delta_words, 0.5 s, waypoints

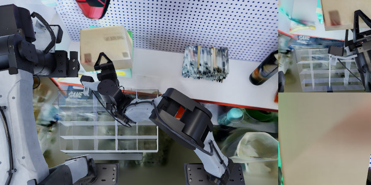R -143 643 426, -25 7 97, -6 -100 5, 95. L -235 479 310, 2 88 48, 100 -1 -2, 95. Camera 798, -1 91 42, 100 2 0

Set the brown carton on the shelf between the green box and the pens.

R left 4 down 4 away 4 tipnear 1 ccw 1 tipright 1 close 10 L tipaway 0 open 1
